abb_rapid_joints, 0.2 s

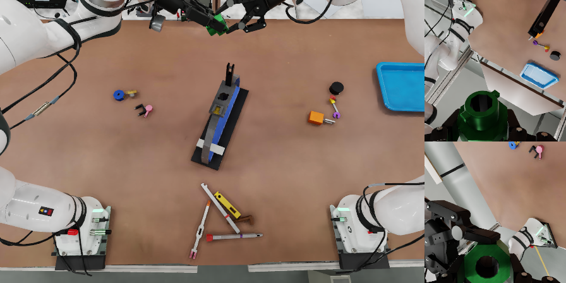R joints 21 9 10 -94 65 109 29, 458 -1 527, -26 86 -44, -43 -51 -75, 51. L joints -14 6 -19 -100 -67 111 -116, 454 11 519, -24 -87 -42, 86 0 -50, 51. Camera -88 36 1046, 36 0 -93, -1 -100 0
T_ROB_R: MoveAbsJ [20.9,8.7,10.1,-93.9,64.9,108.7,29.1], vmax, fine, tool0;
T_ROB_R: g_MoveTo 50.7;
T_ROB_L: MoveAbsJ [-13.7,6.3,-18.7,-99.6,-66.5,111.1,-116.0], vmax, fine, tool0;
T_ROB_L: g_MoveTo 51.4;

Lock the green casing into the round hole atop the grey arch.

T_ROB_R: MoveAbsJ [20.9,8.6,10.1,-94.2,64.6,108.6,28.9], vmax, fine, tool0;
T_ROB_R: g_MoveTo 10.9;
T_ROB_L: g_MoveTo 85.3;
